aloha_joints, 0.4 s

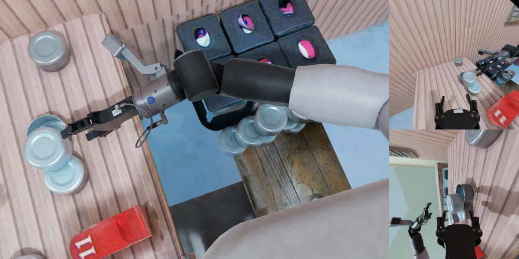R joints 43 12 -75 -67 125 35 -4, 368 223 92, -4 92 -38, 2 -38 -93, 70. L joints 44 16 -59 -120 -13 25 -68, 262 435 185, 77 -28 -57, -36 -93 -3, 70. Camera 128 73 862, 22 -8 -97, -32 -95 0
[0.770, 0.282, -1.038, -2.088, -0.221, 0.436, -1.193, 1.00, 0.751, 0.212, -1.302, -1.176, 2.179, 0.613, -0.076, 0.99]

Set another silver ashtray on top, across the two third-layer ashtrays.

[0.770, 0.282, -1.038, -2.088, -0.221, 0.436, -1.193, 1.00, 0.742, 0.181, -1.314, -1.147, 2.166, 0.583, -0.067, 1.00]
